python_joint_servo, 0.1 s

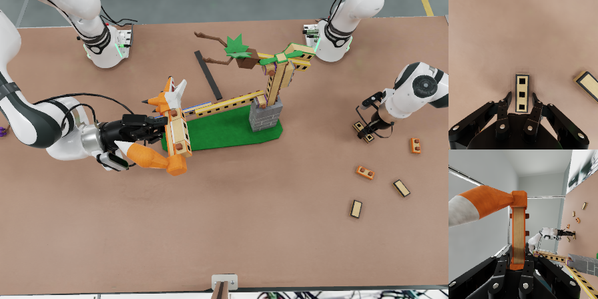R joints -36 35 58 -110 89 108 -50, 567 -124 426, -5 96 27, 6 27 -96, 31. L joints 88 46 -70 -142 70 134 113, 431 608 16, -2 -1 -100, -51 86 0, 53. Camera 867 30 1046, -34 -1 -94, 2 100 -2
right.servo_j([-0.631, 0.614, 1.008, -1.920, 1.550, 1.877, -0.869])
right.gripper.move(0.031)
left.servo_j([1.543, 0.802, -1.222, -2.472, 1.220, 2.346, 1.981])
left.gripper.move(0.053)

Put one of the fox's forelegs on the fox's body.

right.gripper.move(0.000)
left.servo_j([1.549, 0.800, -1.226, -2.475, 1.221, 2.347, 1.981])
left.gripper.move(0.011)
